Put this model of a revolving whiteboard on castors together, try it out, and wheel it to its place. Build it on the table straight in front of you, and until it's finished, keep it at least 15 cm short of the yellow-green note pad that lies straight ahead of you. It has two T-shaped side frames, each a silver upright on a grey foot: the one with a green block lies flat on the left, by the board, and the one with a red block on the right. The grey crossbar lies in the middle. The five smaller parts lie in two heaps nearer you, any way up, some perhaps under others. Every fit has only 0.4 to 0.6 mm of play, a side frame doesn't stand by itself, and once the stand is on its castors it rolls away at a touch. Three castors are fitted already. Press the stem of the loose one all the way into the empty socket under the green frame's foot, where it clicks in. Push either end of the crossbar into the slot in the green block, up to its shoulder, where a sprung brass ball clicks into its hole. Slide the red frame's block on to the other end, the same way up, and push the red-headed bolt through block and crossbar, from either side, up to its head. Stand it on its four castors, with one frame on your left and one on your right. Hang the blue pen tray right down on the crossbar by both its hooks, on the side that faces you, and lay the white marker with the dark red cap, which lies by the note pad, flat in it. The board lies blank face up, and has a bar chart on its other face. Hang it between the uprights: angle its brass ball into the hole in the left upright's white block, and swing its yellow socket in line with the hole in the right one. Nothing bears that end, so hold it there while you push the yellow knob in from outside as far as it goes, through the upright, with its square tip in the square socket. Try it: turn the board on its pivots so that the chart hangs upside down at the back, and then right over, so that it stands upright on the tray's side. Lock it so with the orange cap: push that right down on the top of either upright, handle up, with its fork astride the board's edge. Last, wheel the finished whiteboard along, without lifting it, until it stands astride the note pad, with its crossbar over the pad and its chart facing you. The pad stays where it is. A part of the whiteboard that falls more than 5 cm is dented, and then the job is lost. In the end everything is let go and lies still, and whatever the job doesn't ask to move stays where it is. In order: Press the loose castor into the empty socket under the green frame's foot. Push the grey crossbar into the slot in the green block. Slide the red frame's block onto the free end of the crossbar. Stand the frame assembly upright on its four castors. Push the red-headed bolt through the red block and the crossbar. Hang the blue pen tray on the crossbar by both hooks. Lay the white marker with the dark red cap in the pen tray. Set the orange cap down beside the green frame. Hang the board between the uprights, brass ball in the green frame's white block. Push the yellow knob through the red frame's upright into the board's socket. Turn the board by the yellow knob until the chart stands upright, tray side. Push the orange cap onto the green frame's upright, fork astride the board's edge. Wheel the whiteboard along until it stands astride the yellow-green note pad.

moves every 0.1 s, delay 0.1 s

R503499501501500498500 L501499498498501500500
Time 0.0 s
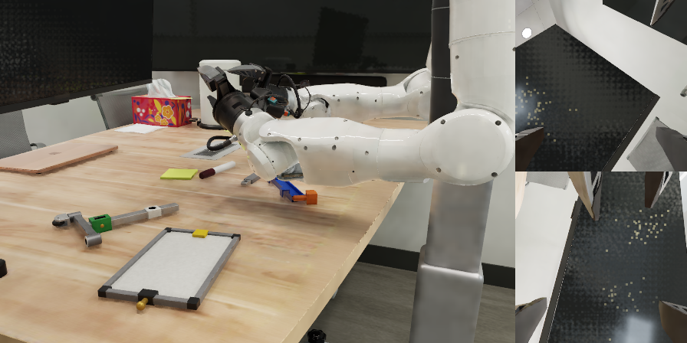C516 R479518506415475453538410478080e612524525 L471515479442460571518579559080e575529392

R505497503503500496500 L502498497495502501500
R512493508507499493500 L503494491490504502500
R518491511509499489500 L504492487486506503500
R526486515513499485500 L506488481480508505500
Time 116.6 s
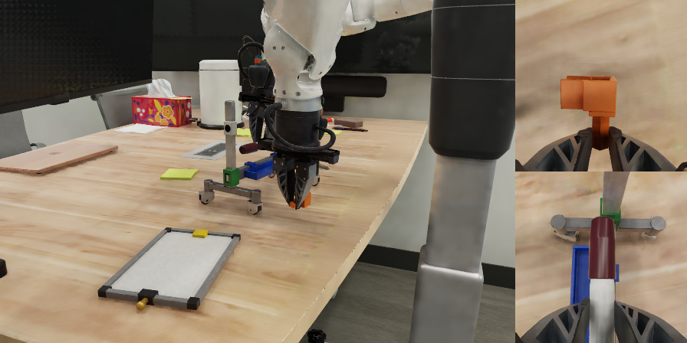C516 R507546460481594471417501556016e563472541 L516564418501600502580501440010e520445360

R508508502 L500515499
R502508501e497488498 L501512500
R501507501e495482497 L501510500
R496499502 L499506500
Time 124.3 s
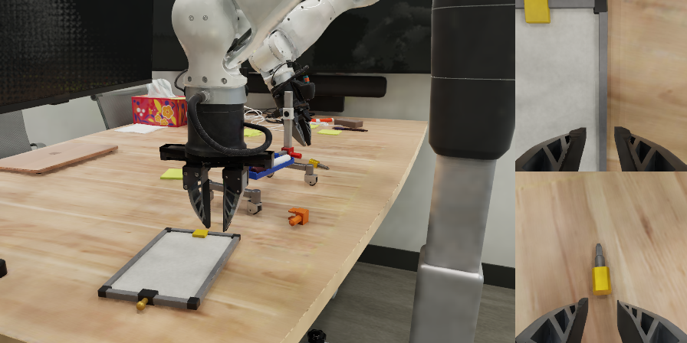C516 R532558522538589475441502419020e570452549 L487555380500600500597500478021e539445344

R503505498501498502518 L500505500
R506510496502497505518 L500511500
R511516491502496506510 L501519500
R513520490503495507500 L502524499
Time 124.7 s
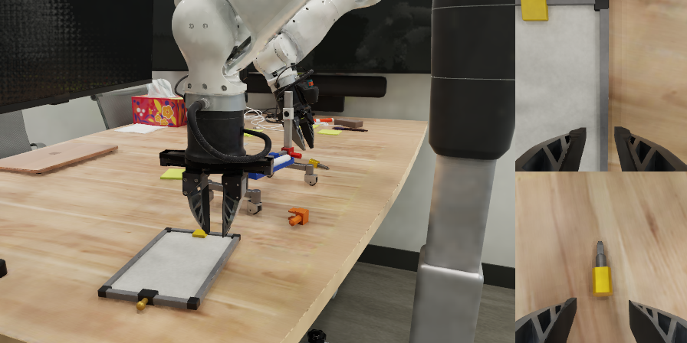C516 R533562520533592479444501417038e572453550 L486560380499600499597501477021e539448343

R512519491501496504500 L503522500
R509516494 L502518500
R505513497 L501514500
R504511497 L502511499
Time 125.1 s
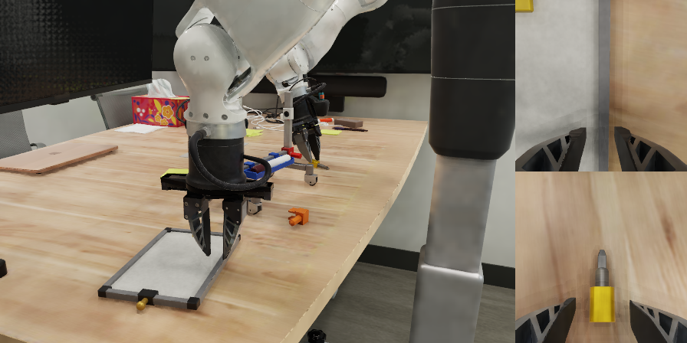C516 R537569518530594481447500415038e573455552 L487567380499600500598501478021e538454343

R503507498 L501507499
R502505498 L500504500
R500502499
hold
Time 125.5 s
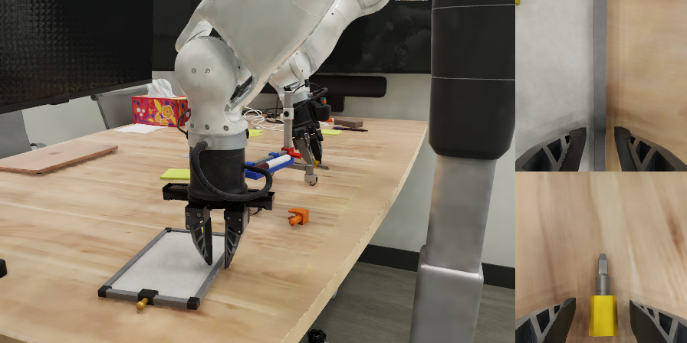C516 R538571518530593481447500415038e573457552 L487569379500600499598500478021e536454344

hold
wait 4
L500501500
L500502500
L501504499
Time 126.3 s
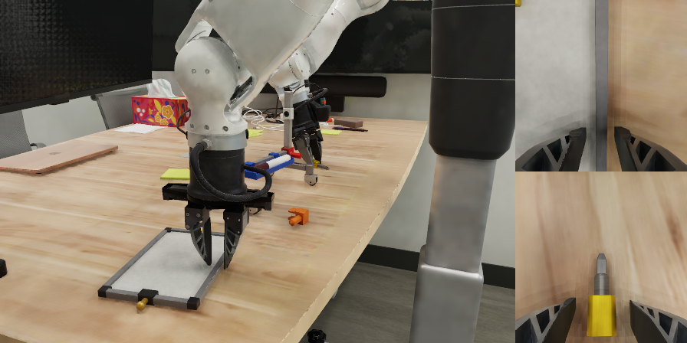C516 R538571517530594481447500415038e573457552 L487569379500600500597500478021e536453345

L500505500
L500505500
L500500500
L500500500
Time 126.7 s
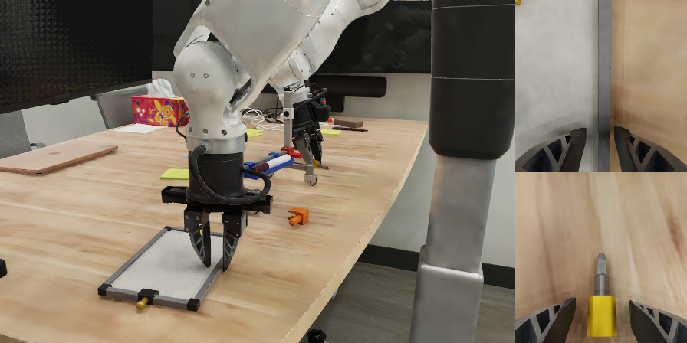C516 R538571517530593481447500415038e573457552 L486570380499600500597501478020e534453345

hold
hold
R500500500500500500462 L501501500500500500479
R500500500500500500462 L501501500500500500479
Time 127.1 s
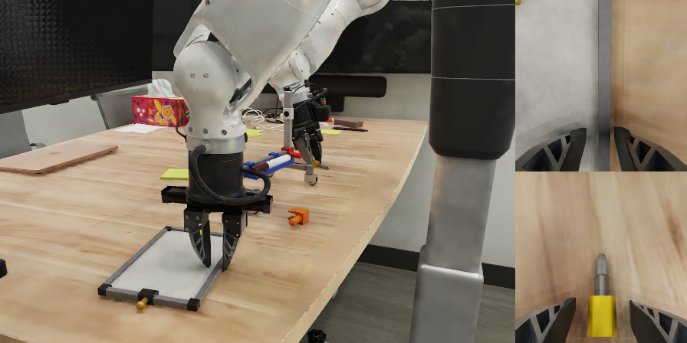C516 R538571517530593481447500415023e573457552 L486570380499600500597501478008e534453345

R500500500500500500478 L500500500500500500492
R500500500500500500484 L501500500500500500493
R500500500500500500484 L501500500500500500493
R500500500500500500484
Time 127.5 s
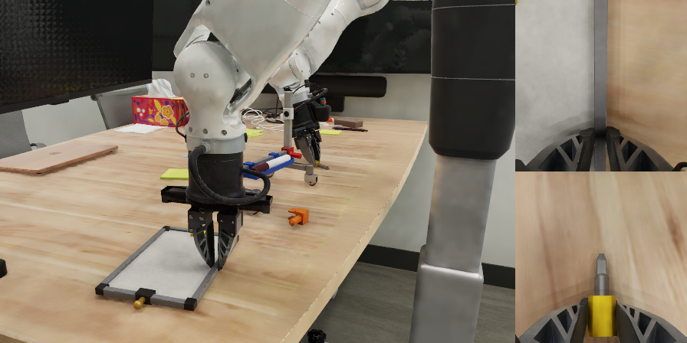C516 R538571517530593481447500415018e573457552 L486570380499600500597501478008e535453345

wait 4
R500496500 L500494500
R500492500 L500488500
R500482500 L497477501
R500486501 L497478504
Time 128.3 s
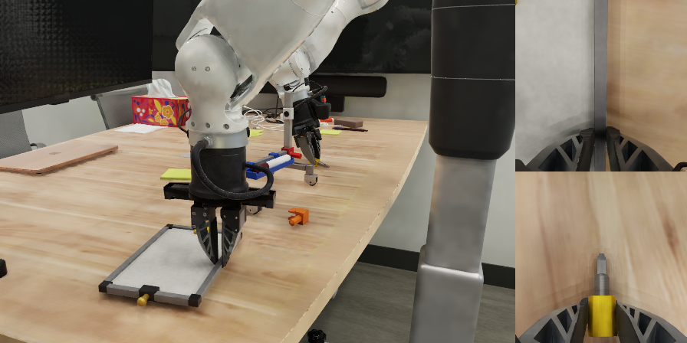C516 R538568517531593481447500415018e574455552 L488566378501600498597498477008e538452343

R498483502 L495471510503500502493
R500478499500506500490 L500457510503501502493
R497473498499512501490 L501447510503501503493
R497476498498521500490 L503446509501501503493
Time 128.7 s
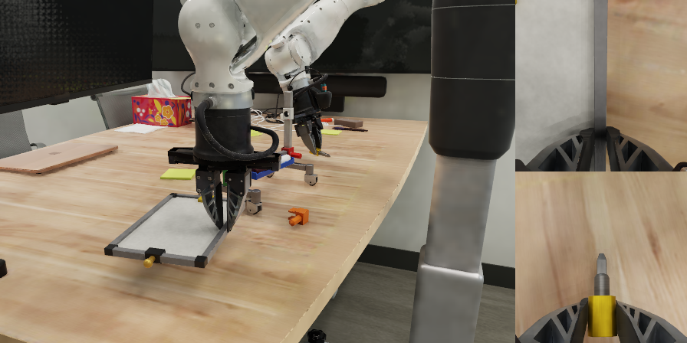C516 R538560516529593478440499420018e578451554 L490551383500600503597500477008e543443343

R497479497497528500490 L505448512502501502493
R498481497496530500490 L506448513503502502493e520455512
R498481496496530500490 L506448512503501502493e523457513
R497481496496530500490e534503515 L506448511502501502493
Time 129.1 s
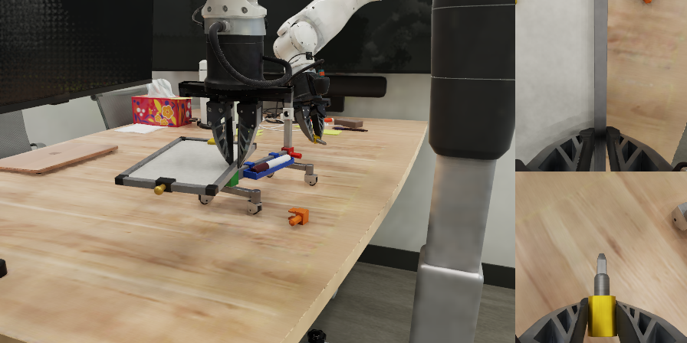C516 R537552513517591463412497452018e587448559 L494530388500600507597502476008e550425347

R497481495496530500490e536505514 L506448513503502502493
R498481494495531500490 L506451517504502503493
R498481494495531500490 L506453521504502503493
R497480494495530500490 L508460531505503502493e516485507
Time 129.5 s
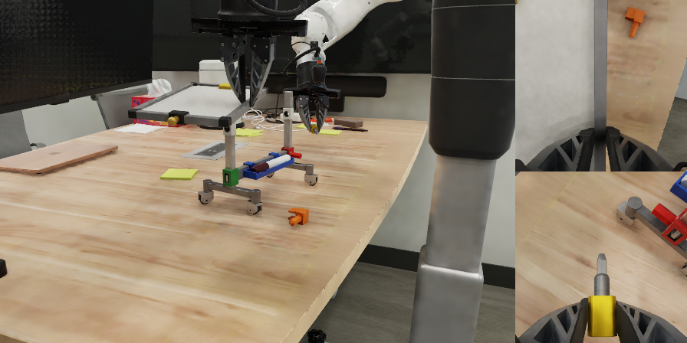C516 R535545511499589454400497496018e600449563 L498511395500599512597503475008e559416349

R497480494495530500490 L508467539506504502493e508488507
R497479495496530500490 L511475543506505501493
R497479495496530500490 L513480545506506500493
R496482492496525501490e528513502 L516489547506507499493
